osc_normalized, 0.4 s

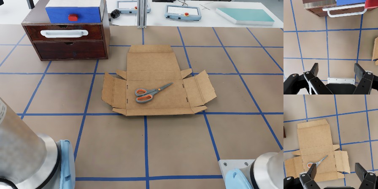R 540 -185 360, 9 -1 -100, -10 -99 0, 88. L 479 401 344, -11 10 -99, -4 -99 -10, 87. Camera -78 32 577, 65 -3 -76, -2 -100 2

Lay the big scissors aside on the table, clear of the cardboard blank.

[-0.255, 0.305, -0.549, 0.032, 0.049, -0.519, -0.62, 0.000, 0.000, 0.000, 0.000, 0.000, 0.000, -1.00]
